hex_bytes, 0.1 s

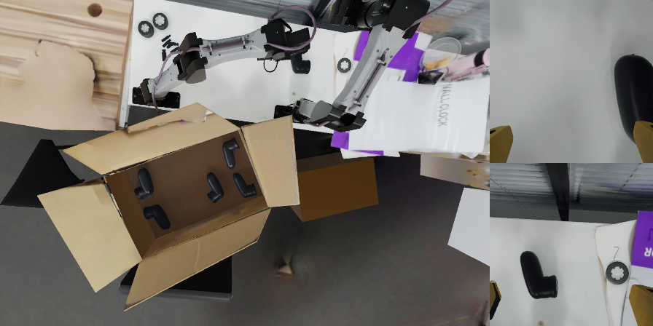R 361 653 351, 4 90 44, 99 1 -11, 94. L 169 843 321, 17 93 34, 98 -19 3, 85. Camera 942, 6 99 -14, 100 -6 0

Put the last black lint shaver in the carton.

8008008008008008000007D38A78677577CA778158
